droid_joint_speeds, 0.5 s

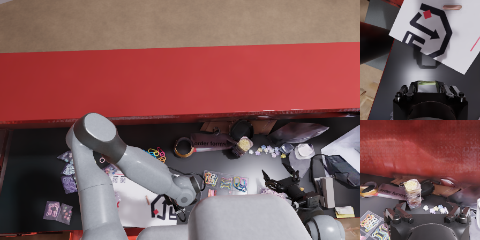R joints 44 -62 -106 138 40 -21 -18, 295 -333 206, 78 21 -59, 26 -97 0, 89. L joints -29 -76 104 -122 61 -28 44, 221 -5 62, 5 -11 -99, 92 38 0, 43. Camera 71 50 1271, 38 -2 -92, -4 -100 0

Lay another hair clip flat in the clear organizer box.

[0.00, 0.00, 0.00, 0.00, 0.00, 0.00, 0.00, 0.00, -0.03, 0.06, 0.22, 0.31, 1.61, 0.32, -1.31, 0.65]
